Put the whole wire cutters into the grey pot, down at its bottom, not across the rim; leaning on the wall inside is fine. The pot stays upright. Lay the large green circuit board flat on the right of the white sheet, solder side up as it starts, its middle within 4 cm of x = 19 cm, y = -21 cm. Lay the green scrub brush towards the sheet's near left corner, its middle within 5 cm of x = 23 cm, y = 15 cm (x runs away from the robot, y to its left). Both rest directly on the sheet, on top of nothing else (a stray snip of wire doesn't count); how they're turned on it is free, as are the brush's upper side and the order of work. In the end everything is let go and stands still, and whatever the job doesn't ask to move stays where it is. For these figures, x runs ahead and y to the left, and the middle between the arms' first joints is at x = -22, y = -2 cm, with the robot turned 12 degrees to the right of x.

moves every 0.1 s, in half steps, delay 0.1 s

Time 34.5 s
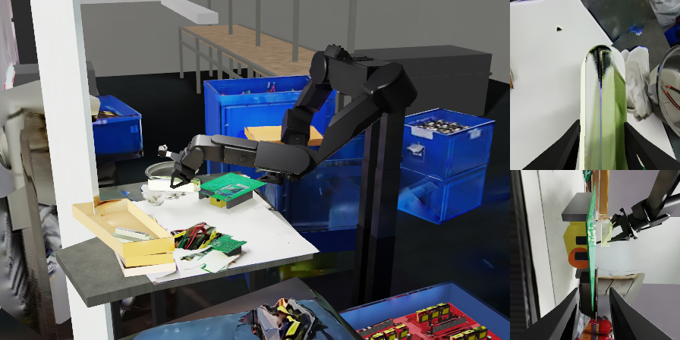C520 R500678733417503445498400498030e534651833 L431666692444577529507469595043e533639657

L550518450493506502490
L554522469496508500490
L559502479497514503490
L566496460496514505490
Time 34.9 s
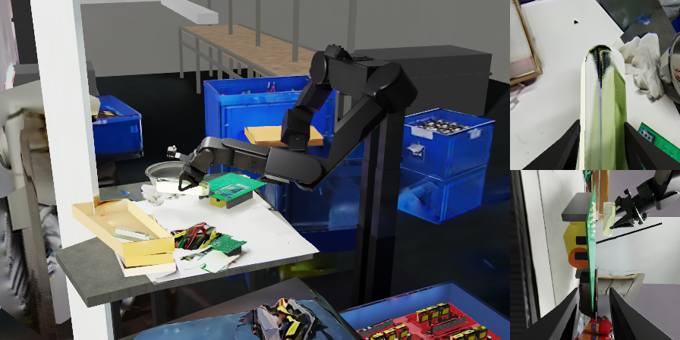C520 R500678733417503445498400498030e534651833 L441668685445578529513474596043e541643646

L548508456497506501490
L549508460497506501490
L558502470497512501490
L570502455497512503490
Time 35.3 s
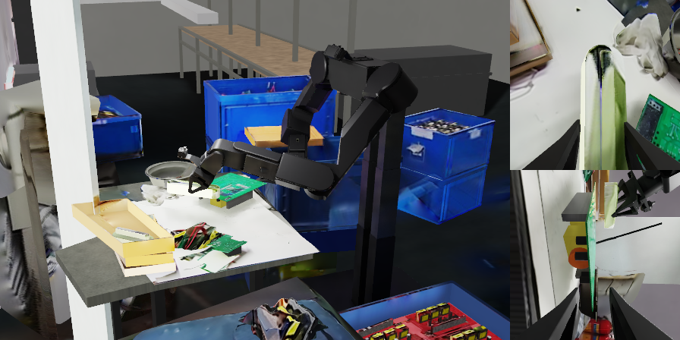C520 R500678733417503445498400498030e534651833 L450668678447579531521477595043e549646638

L551508455
L549504459497504501490
L557498466497512503490
L567498450496512505490
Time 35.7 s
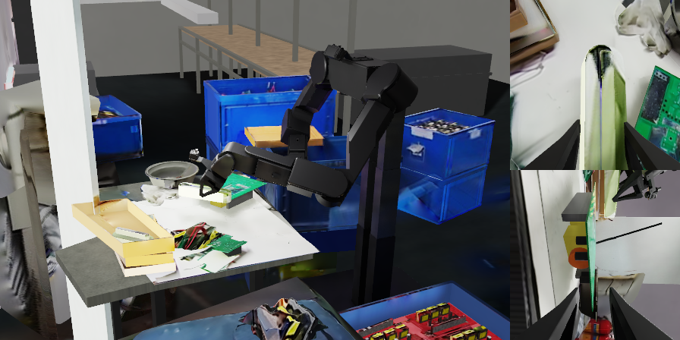C520 R500678733417503445498400498030e534651833 L460668672448579532528480594043e558647631

L550506450
L549506459497504501490
L559502468497512501490
L571506452495510502490
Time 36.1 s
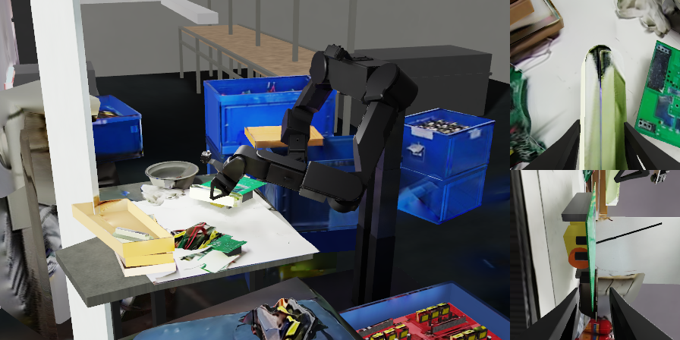C520 R500678733417503445498400498030e534651833 L469669665449579534535483592043e567647624

L552508451
L551506461497506501490e552484462
L556504469497512503490e555480461
L571514447491510501490
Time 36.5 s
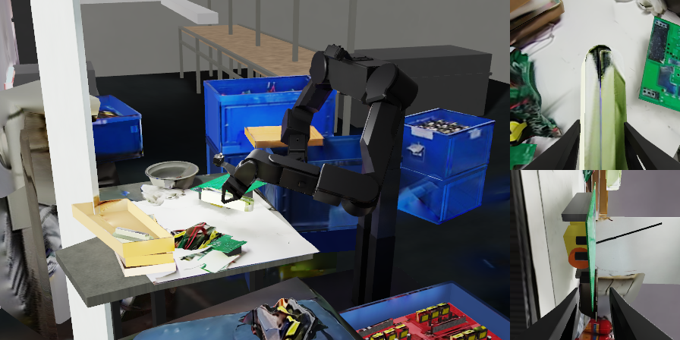C520 R500678733417503445498400498030e534651833 L478669656449579534540486591043e577645617

L557520461495506496490
L552518470496506499490
L554510469497510503490
L572518448496508500490
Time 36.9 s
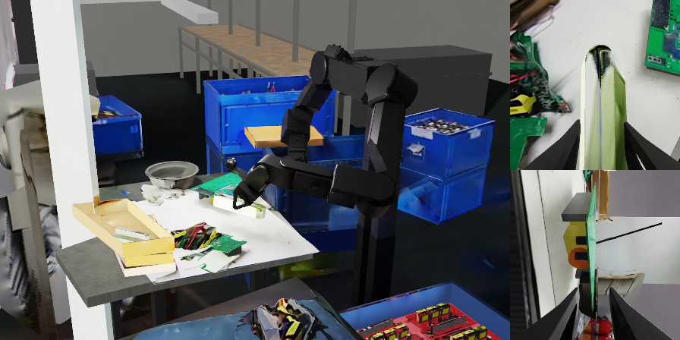C520 R500678733417503445498400498030e534651833 L488672651452580535547490588043e586642611

L555516456
L550512463496506499490
L553510471497512503490
L568522448494508500490
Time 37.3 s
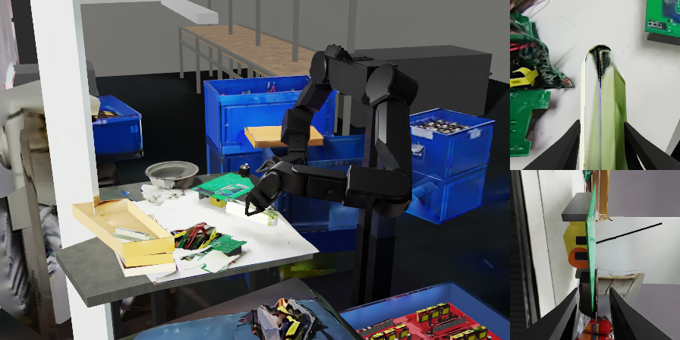C520 R500678733417503445498400498030e534651833 L497675644453580537553492585043e595638607

L555520456494502498490
L540526468496502499490
L534532476
L542542467497500497490
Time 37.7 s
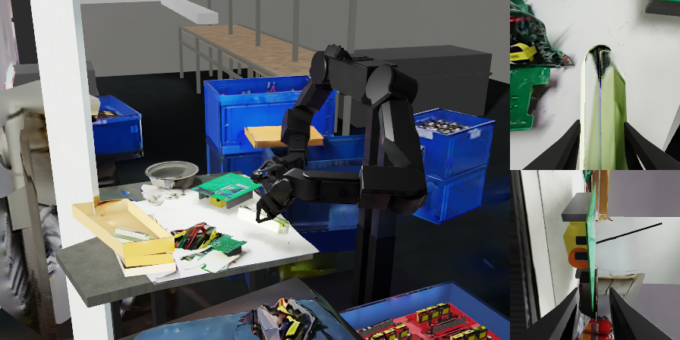C520 R500678733417503445498400498030e534651833 L505679640453580538557495582043e602635604

L540540461496500494490
L531528469
L522520474
L520524480
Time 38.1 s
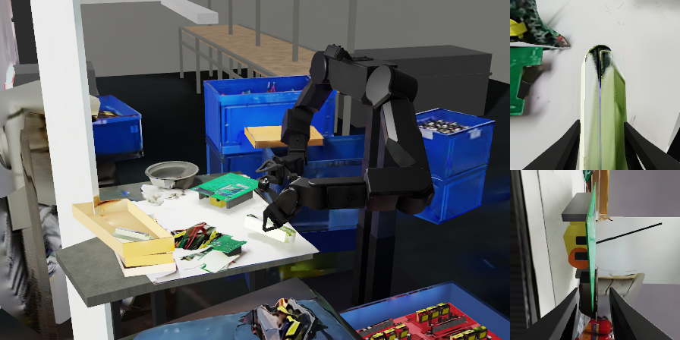C520 R500678733417503445498400498030e534651833 L509684636455581537558495581043e605634604

L515522482
L512522485
L512524490
L512524492
